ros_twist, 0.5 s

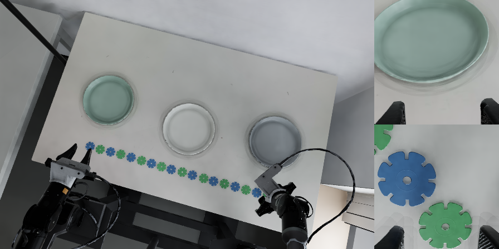R 215 -312 28, -1 0 -100, 81 -59 -1, 43. L 185 293 139, 86 3 -51, -1 -100 -7, 43. Camera 224 -37 986, 15 6 -99, 29 -96 -1

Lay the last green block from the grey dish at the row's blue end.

right_twist: {linear: {x: -0.005, y: 0.017, z: 0.115}, angular: {x: 0.12, y: -0.76, z: -0.75}}
right_gripper: {position: 0.043}
left_twist: {linear: {x: 0.000, y: 0.000, z: 0.000}, angular: {x: 0.00, y: 0.00, z: 0.00}}
left_gripper: {position: 0.043}
